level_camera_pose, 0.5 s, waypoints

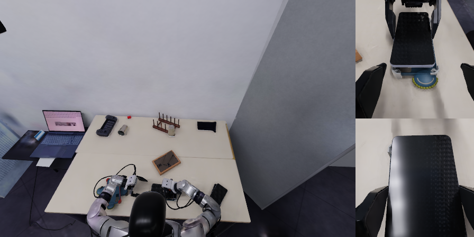R -68 996 356, -75 65 7, 11 1 99, 75. L -180 953 353, 91 41 -8, -9 0 -100, 82. Camera 1036, 2 71 70, 100 -2 0
R483749339425565507511501599075 L455738338591541492491500400082

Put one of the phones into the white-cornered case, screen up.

R483750338425566506510502600060 L455738338591541492491500400083
